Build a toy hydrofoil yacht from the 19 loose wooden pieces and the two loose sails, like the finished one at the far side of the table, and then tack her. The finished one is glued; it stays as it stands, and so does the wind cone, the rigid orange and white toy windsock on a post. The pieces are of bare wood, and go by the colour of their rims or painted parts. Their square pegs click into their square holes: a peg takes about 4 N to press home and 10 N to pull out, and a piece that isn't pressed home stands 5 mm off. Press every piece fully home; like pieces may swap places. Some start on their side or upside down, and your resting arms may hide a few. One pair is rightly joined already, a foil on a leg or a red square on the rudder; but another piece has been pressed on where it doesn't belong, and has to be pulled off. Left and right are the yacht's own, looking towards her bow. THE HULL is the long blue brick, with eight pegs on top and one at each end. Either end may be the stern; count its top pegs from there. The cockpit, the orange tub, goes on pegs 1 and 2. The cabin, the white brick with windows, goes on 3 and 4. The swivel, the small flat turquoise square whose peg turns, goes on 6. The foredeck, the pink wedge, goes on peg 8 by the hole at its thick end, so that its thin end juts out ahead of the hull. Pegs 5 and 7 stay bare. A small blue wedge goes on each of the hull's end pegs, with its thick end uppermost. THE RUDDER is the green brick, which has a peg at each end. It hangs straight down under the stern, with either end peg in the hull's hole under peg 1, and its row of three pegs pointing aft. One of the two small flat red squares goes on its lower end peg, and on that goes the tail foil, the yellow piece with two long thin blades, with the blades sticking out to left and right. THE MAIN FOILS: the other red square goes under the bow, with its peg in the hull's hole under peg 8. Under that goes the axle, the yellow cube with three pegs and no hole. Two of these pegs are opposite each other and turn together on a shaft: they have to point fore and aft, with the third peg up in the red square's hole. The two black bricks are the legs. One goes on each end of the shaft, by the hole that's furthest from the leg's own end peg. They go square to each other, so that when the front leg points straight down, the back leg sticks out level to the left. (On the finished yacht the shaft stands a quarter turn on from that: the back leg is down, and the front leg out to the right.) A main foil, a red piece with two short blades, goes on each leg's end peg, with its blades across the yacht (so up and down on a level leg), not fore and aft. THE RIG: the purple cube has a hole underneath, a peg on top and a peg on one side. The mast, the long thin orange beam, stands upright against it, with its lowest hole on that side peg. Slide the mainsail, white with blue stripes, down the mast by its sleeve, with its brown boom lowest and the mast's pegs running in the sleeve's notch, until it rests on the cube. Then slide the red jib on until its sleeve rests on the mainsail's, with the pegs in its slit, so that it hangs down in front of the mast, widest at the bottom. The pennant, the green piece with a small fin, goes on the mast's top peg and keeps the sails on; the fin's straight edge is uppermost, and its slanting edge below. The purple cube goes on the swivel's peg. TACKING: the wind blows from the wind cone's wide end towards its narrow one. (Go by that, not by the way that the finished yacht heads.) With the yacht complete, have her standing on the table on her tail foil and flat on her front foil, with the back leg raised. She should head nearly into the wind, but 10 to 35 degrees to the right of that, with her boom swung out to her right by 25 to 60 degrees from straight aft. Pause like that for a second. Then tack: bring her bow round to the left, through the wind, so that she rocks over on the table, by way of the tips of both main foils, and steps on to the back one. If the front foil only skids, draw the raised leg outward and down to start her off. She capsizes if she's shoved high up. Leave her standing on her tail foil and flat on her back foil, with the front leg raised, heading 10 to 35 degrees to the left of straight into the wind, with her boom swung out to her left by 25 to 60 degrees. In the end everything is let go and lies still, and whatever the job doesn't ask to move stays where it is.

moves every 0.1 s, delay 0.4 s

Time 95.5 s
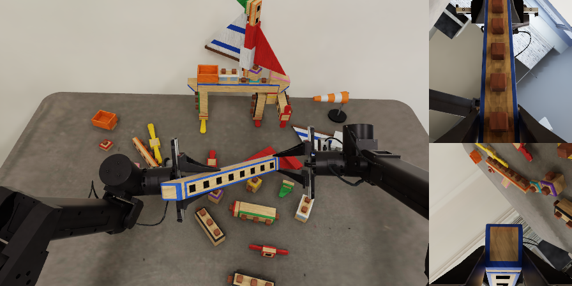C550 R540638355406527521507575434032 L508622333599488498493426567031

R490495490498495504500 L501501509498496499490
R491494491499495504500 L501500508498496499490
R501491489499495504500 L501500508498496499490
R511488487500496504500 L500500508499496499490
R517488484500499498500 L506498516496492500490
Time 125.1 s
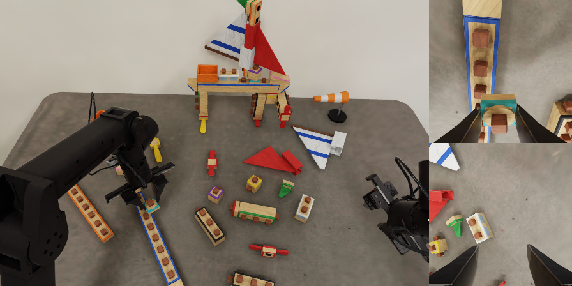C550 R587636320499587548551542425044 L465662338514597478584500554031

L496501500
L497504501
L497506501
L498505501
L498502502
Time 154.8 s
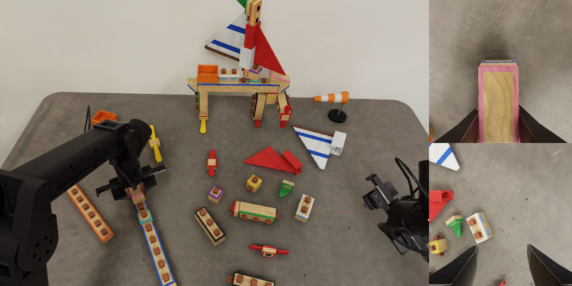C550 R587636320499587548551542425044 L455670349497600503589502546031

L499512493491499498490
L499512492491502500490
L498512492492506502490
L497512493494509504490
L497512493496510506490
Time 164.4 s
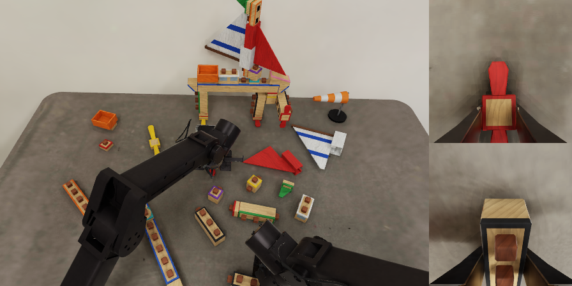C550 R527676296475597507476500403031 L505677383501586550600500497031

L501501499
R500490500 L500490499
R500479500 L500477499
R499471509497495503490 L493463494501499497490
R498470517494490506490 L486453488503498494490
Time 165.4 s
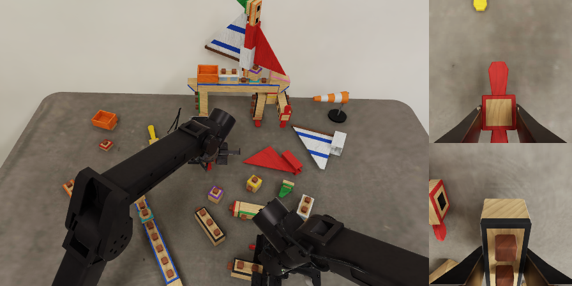C550 R527665304467594500484494401031 L499660378506586551600495498031

R498486514499493509490 L486480481503498493490
R497483520500492511490 L482473477504498492490
R497488512500494508490 L490478488504498493490
R497489512501494508490 L491483484504498493490
R496487515501494510490 L489487476504498492490
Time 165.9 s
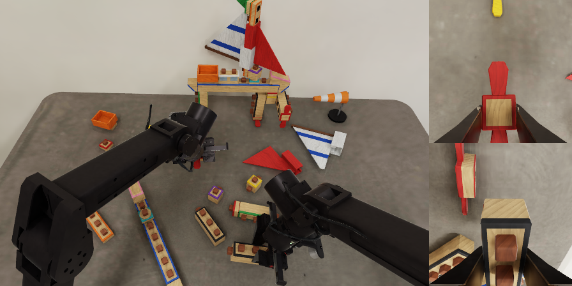C550 R526659311455589494496491400031 L491651369511584553599486500031

R495485521502494512490 L485481471505497490490
R496489513502495509490 L492482484505498492490
R494490513503495509490 L496487481505498490490
R491489518504495511490 L497490472506497487490
R490488521504495512490 L498487469507497486490
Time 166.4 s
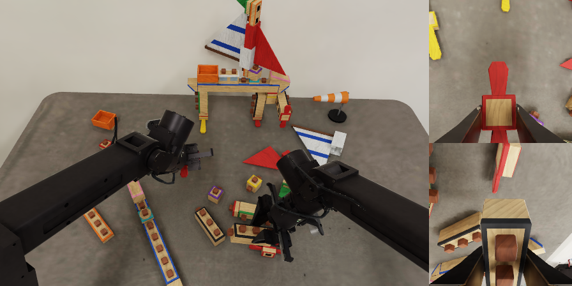C550 R526654319444583492505493400031 L485645359518580557597477502031

R490487523506494514490 L509483473508497483490
R489486525507494515490 L517485473508497480490
R486488524507494515490 L522485475507498479490
R484490520507494513490 L524485480506498479490
R488494511505496509490 L516487490505498486490
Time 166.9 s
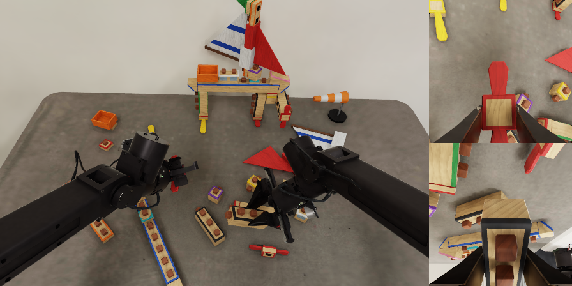C550 R523651327433574492512500401031 L483641347528572563592460504031

R488495508504497507490 L515488492503498488490
R486496508503497507490 L515488492503499488490
R486497506502497506490 L514489493503499489490
R488496504502497506490 L513489495503499491490
R489495503502497505490 L511490496502499492490
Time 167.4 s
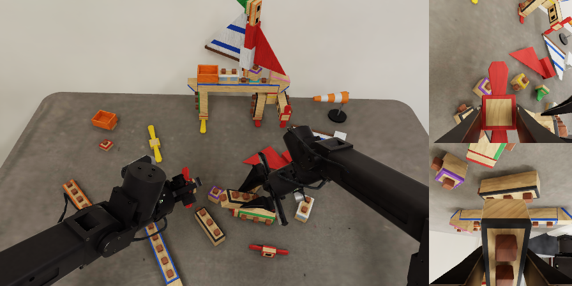C550 R519648335422563494517512402031 L491637337543559568579439503031

R490496503502498504490 L509492496502499493490
R491496502502498504490 L507492497502499494490
R494497501501498503490 L507494499502499495490
R496498500 L507495500502499496490
R496497500 L507498501501499497490
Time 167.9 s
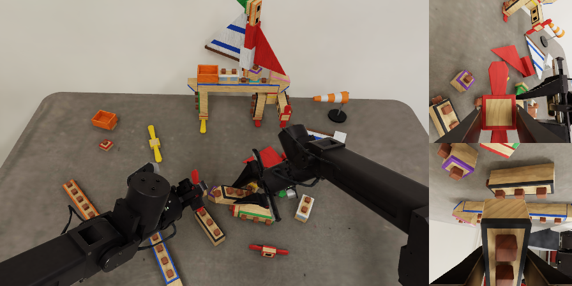C550 R514648338419558493520516403031 L498635333551553568571429502031

R496496500 L506497501501499497490
R497497499 L503496501502499497490
R498498499 L501494501502499498490
L500495501
L500495500
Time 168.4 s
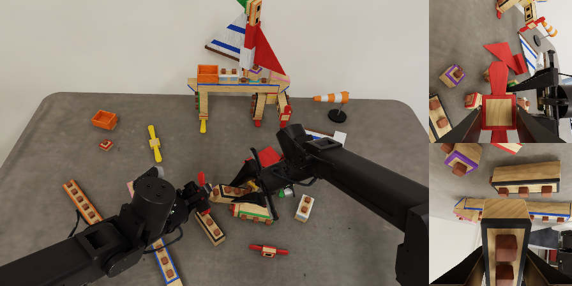C550 R514648338418557493520517403031 L501636333553551568568427502031

L500495501
L500495501
L500496501
L500496500
L500497500
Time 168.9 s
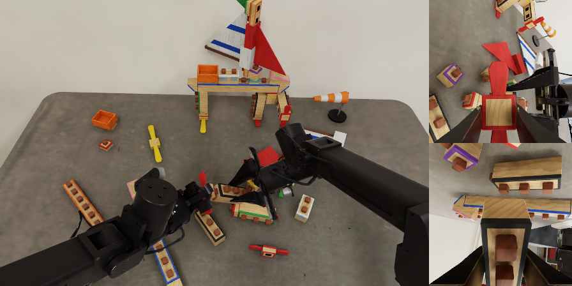C550 R513647338418556492520516403031 L501636333553550568567426502031

L500498501
hold
hold
hold
hold
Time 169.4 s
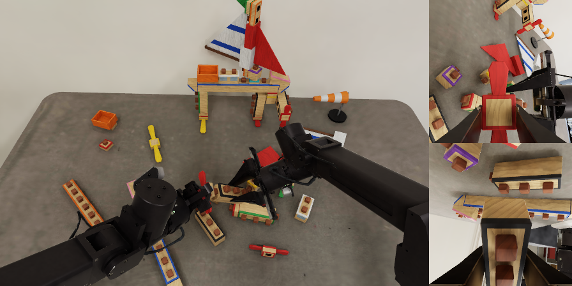C550 R513647338418556492520516403031 L501635333553549569567426502031

L502501501501500499490
L503502501502499499490
L502503500
L500503499
L500502499
L500503499
L500503499
L500502499
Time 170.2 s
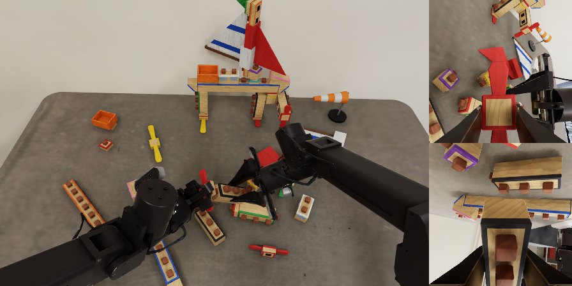C550 R513647338418556492520516403031 L502635334553547571566425501031

hold
hold
hold
L501502500
L502503501
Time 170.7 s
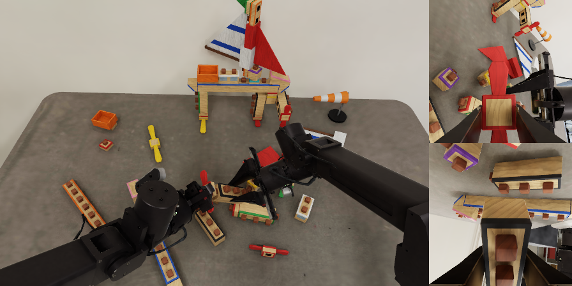C550 R513647338418556492520516403031 L502635334553547571566425501031

L502503501
L503502501
L503502502
L504502501
R496495498500499502490 L506506499498502501490
R493491495500498504490 L507509497497502501490
R491489494500497506490 L507509496500503501490
R491487494501497506490 L505509495503503503490
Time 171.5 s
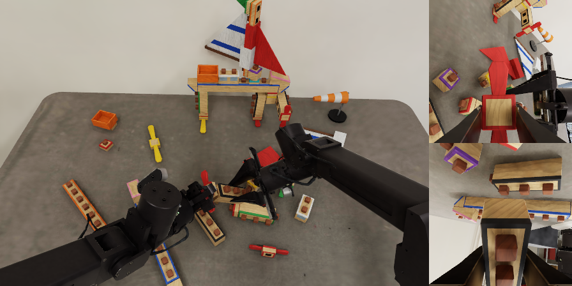C550 R514648338418557493520516403031 L503637335552547571566425502031

R492488494501497505490 L505508497503503502490
R493490495500497505490 L506508498501503502490
R493490494499497505490 L506507497493503500490
R492488493499497506490 L505505496487504499490
R492488493499497506490 L505505495488504498490
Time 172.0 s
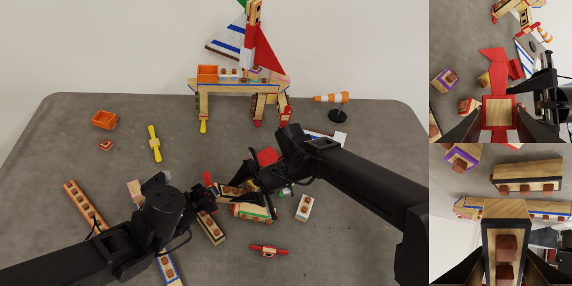C550 R513648339419558493521518404031 L504638335551545573567425499031

R492489493500497506490 L505506494493504499490
R494492496501497505490 L502503496498501499490
R496494498501498504490 L501500498501501499490
R498495499501499503490 L499498500503500499490
R499497500500500502490 L498498500503499500490
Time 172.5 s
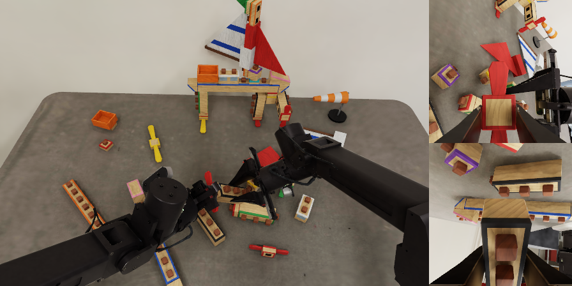C550 R513648338419558492520515403031 L504638335552551569567426504031

L497497499
L495496499
L497497498
L499500498
R502502500
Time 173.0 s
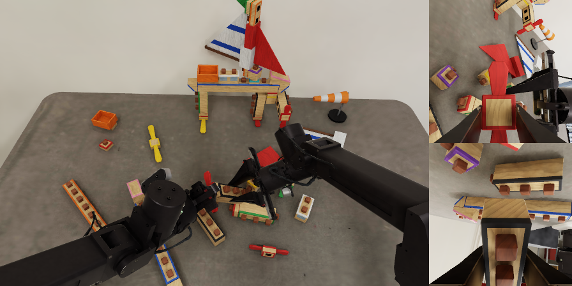C550 R513648339418557493520517404031 L504637335552548571566425503031

R502503500 L500502499
R502502501
R502502501
R502502501
R502501501
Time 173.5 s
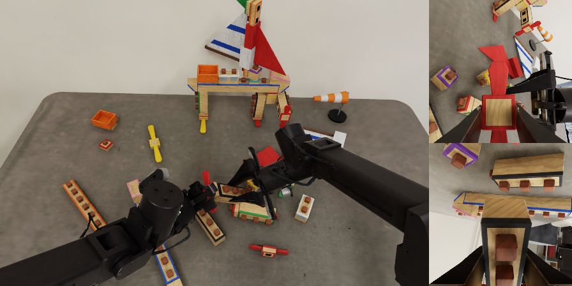C550 R513647338417555492520517404031 L503636334552548570566425502031

R501501501
hold
hold
R497496498501499502490 L503505498499501501490
R493491496501497504490 L506511496497502502490
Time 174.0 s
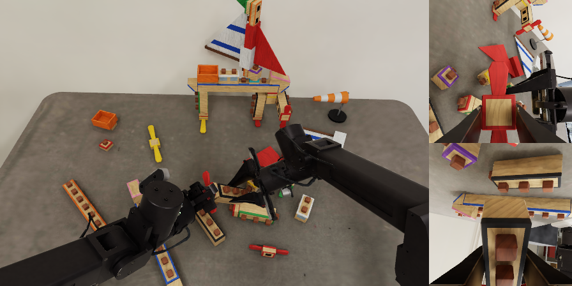C550 R513647338417556492520516404031 L503636334552548570566425502031

R490488495501497505490 L506511495496499501490
R488484493501496507490 L505510494494495500490
R489486493500496507490 L506510495495496499490
R490487494500496507490 L507510496496498498490
R489486495501496508490 L506509497496500499490
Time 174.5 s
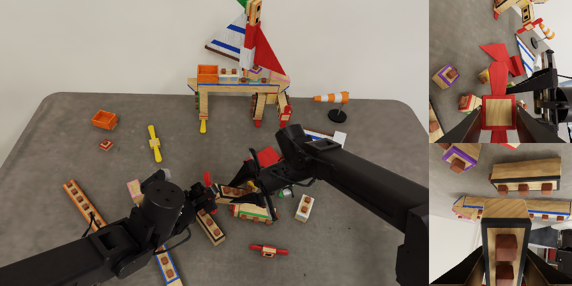C550 R513648338418557493520517404031 L504637334551549571567426503031

R488485494501496508490 L505507496495501500490
R487484493501495509490 L504507496496501498490
R487484494501495509490 L504507495497501496490
R487483494501495509490 L504507495499505496490
R487483494501495509490 L503506496500509497490
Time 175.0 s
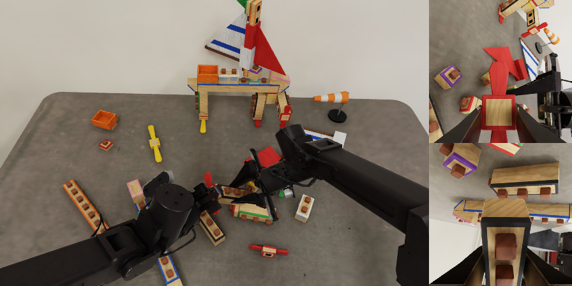C550 R514649338419558493519516403031 L505638334548550572568427506031

R487483493500495509490 L505505495500512500490
R489485492499495509490 L505506494500513504490
R491487491498496508490 L504508493499510506490
R493489491497496507490 L505508493498507507490
R493490491497497506490 L505509492498504507490
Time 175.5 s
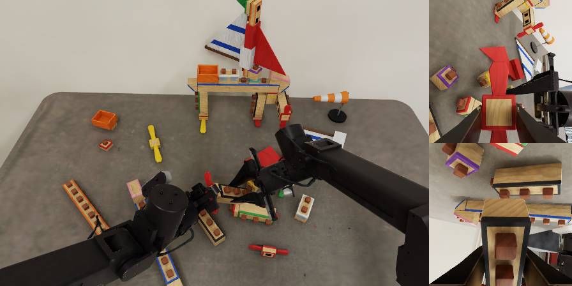C550 R513648339419558494520518404031 L504638335553546571565424501031

R494491491497497506490 L505510492499502507490
R494492491497497505490 L505511493498499504490
R494492491497497505490 L505511493496497501490
R494492491496497505490 L505511493494497497490
R494492492497497505490 L505510494492497494490
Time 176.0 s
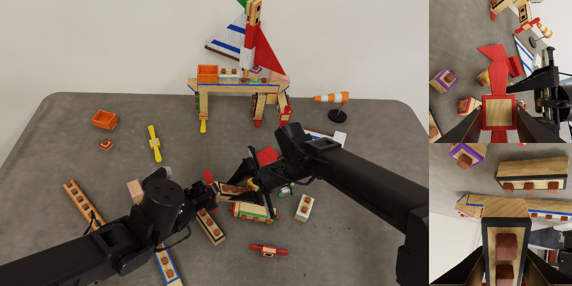C550 R512647339418556494521520404031 L504637335552548571568427499031

R496495495497498504490 L502506496494500496490
R498497497498499503490 L501503498497502498490
R499499499498500502490 L500501498498503499490
R501502500 L500499499499504500490
R503504501498501500490 L500499499500504501490
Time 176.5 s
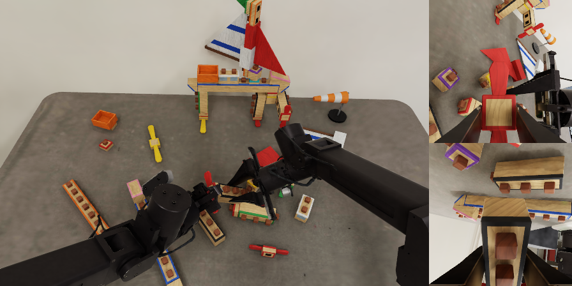C550 R513647338418557493521518404031 L504637334549548573567426504031

R504505501 L498498498
R504505501 L497497497
R505506501 L496498498
R506508503499502497490 L498500499
R507509504500502496490
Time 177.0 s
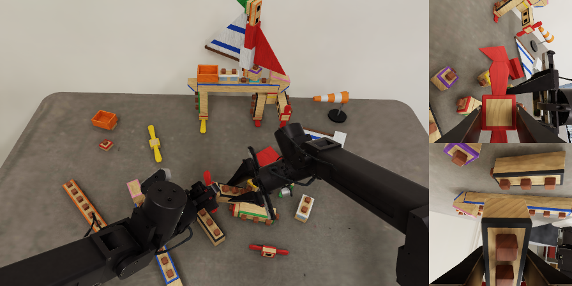C550 R512646337416554492521517404031 L504636334552548571566425502031

R507509504500502496490
R507509504500502496490
R507509504500502496490
R506508504500502496490
R505507504500502496490
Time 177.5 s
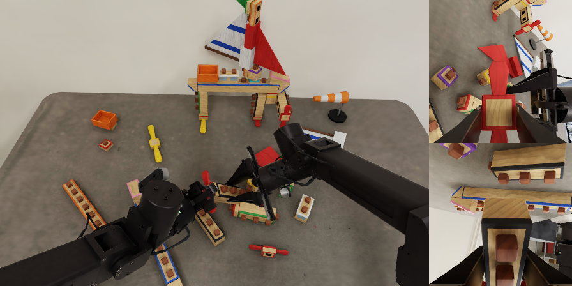C550 R511645337416553491521517404031 L503635334552548570566425502031

R505506504500502497490 L498501501
R505506504501502497490 L498501501
R504506504501502497490 L498500501
R504505504501502497490 L498500501
R504504504500502497490 L498500501
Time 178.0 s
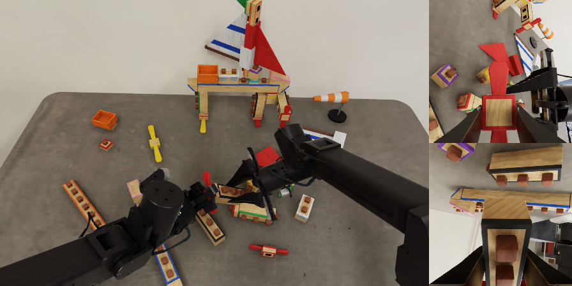C550 R512646337416553490521516404031 L504636333553549569566425502031

R503503503 L498500501
R503503503 L498500501
R503503503 L498500501
R503503503 L498500501
R502503502 L498500501
R502503502
R502503502
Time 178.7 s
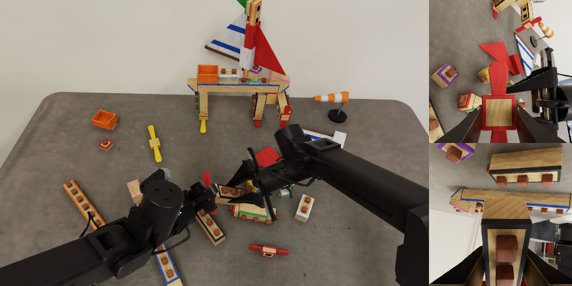C550 R512646337416554490521517404031 L504636333553549569567426502031

R502503502
R502503502
R502502502
R502502502
R502502502
R502502502
R502502502
R502502502 L500500501
R502502502 L501501501
R502502501 L501501501500499500516
R502502501 L501500501500499499516
L501499501500499499514
R489491491499496507490 L509497497500503497500
R487489489498495507490 L511496496500504496500
R491491492499496506490 L511496496500505496500
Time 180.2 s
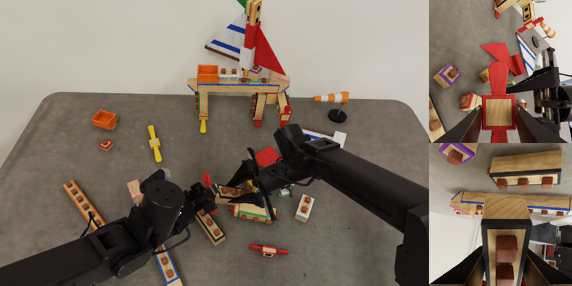C550 R516650340421561496518517403031 L501638335549550571569428504044

R495493496499498504490 L510496497500504496500
R498496498 L499493491499503498500
R499498499 L489488486
R505497500502499499490 L474491493498498500500
R511496502504499497490 L465498502497495502500
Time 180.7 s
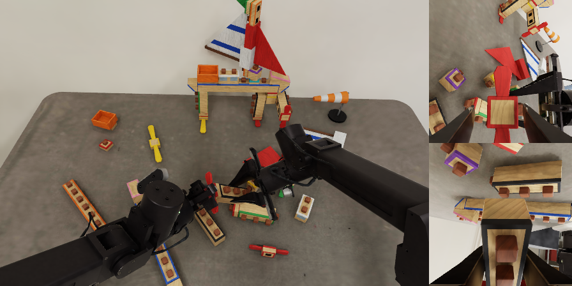C550 R513648338418556493520516403031 L502637334551550571568427503045

R513495503504500496490 L468502505497495503500
R520499505505501494490 L469502504498495502500
R526503505506501492490 L466502505498495502500
R531505507507501490490 L462502506497494503500
R520503504505500493490 L477502502498497502500
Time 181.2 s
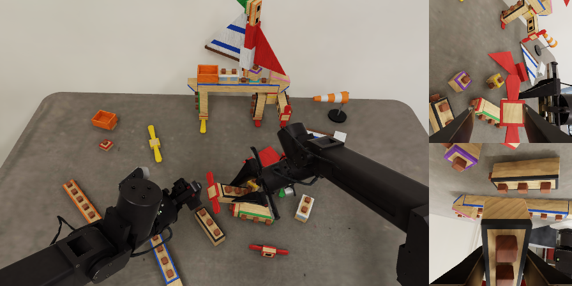C550 R516646338419558493521519404031 L490633333547550573567426508045

R523505502505499492490 L477503500498496501500
R530508502506498490490 L470502500498495501500
R540510503507499487490 L461501501497493502500
R526507502505499491490 L477502499498496502500
R526507499504498491490 L477503496498496501500
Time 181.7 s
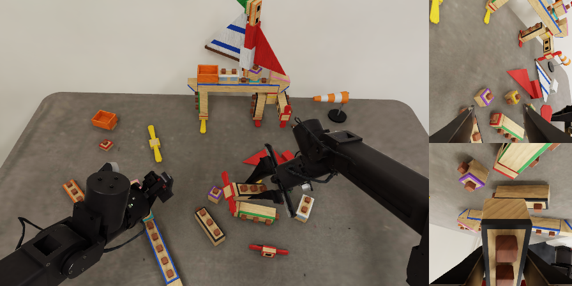C550 R525647339425566498524523406031 L478633335540553575567428515045

R532509496504497489490 L469503496497494501500
R542511496505497487490 L461502496497492501500
R528507497503497491490 L477503496498496501500
R527509494502496491490 L478503494498496501500
R532511492502495489490 L471502492497494500500
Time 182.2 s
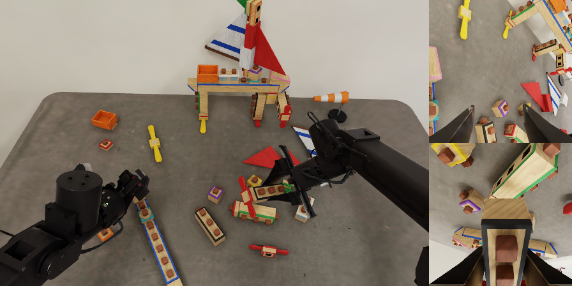C550 R539650340435576501530527408031 L462633336530555578566429525045

R540513491502495487490 L464502490497492501500
R540513488501494487490 L468504488497493500500
R539513486501493487490 L471504487497493500500
R539513485500493487490 L473504487497493500500
R538514484499492488490 L476503487498494500500
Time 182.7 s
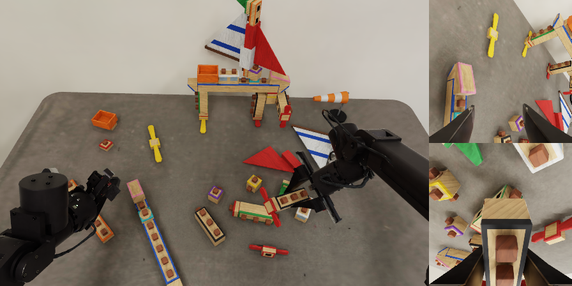C550 R555655337448586501540525412031 L446633333519558579562431536045

R538515482498492489490 L478503487498495500500
R535515482498492489490 L481503487498495499500
R535514480497491489490 L483503487498495499500
R535513479496490490490 L485503487498495499500
R529510482496492492490 L489502490499497500500
